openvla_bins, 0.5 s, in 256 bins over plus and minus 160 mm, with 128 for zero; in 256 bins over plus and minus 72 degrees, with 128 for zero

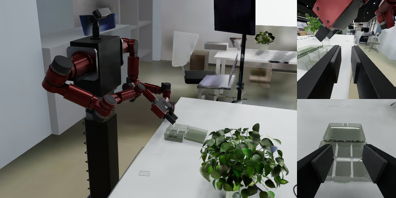R 151 123 1865, 72 70 -1, -31 31 -90, 47. L 83 85 2009, -17 34 -93, -99 -7 15, 16. Camera 866, 0 -94 -34

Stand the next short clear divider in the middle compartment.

139 138 134 130 129 127 141 128 128 129 128 128 128 51
